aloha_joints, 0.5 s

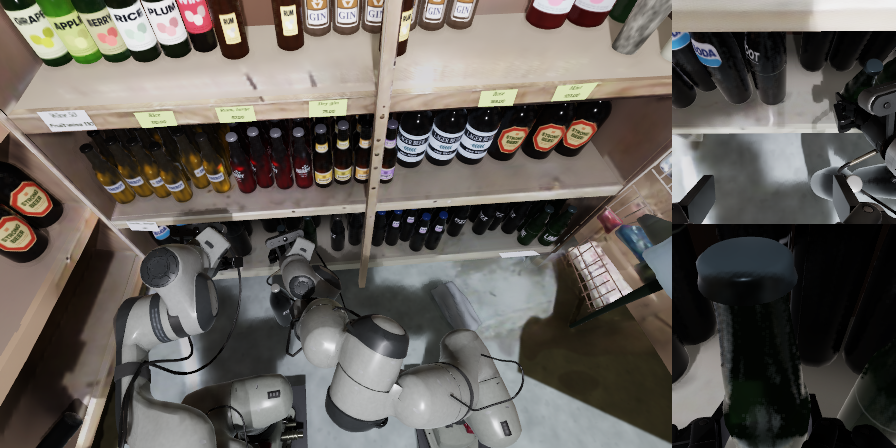R joints -80 -46 126 -127 12 194 39, 525 196 94, 76 21 -62, 27 -96 1, 55. L joints 6 -62 5 -161 1 125 9, 347 342 333, 46 1 -89, 0 -100 -1, 88. Camera -94 37 1191, 53 -2 -85, -8 -100 -2
[0.112, -1.091, 0.091, -2.808, 0.020, 2.190, 0.153, 1.00, -1.398, -0.797, 2.206, -2.211, 0.201, 3.391, 0.686, 0.63]

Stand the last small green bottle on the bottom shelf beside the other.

[0.112, -1.091, 0.091, -2.808, 0.020, 2.190, 0.153, 1.00, -1.413, -0.802, 2.219, -2.202, 0.206, 3.404, 0.689, 0.17]
